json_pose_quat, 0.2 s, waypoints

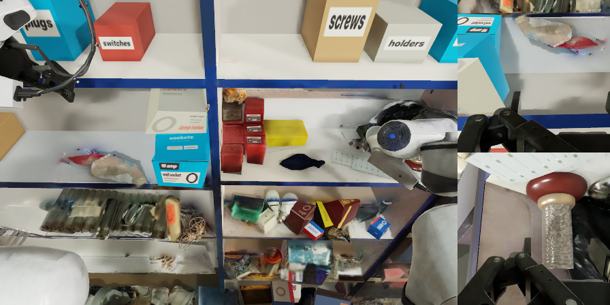R 524 -586 449, 48 -68 -56, 82 58 0, 64. L 349 365 736, 47 2 -88, 0 100 2, 88. Camera -110 -2 1035, 72 2 -69, 2 -100 0
{"right": {"position": [0.524, -0.586, 0.449], "rotation": [0.418, 0.406, 0.783, -0.217], "gripper": 0.064}, "left": {"position": [0.349, 0.365, 0.736], "rotation": [0.241, 0.003, 0.971, 0.010], "gripper": 0.088}}

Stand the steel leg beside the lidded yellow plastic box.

{"right": {"position": [0.538, -0.605, 0.444], "rotation": [0.451, 0.381, 0.776, -0.222]}}
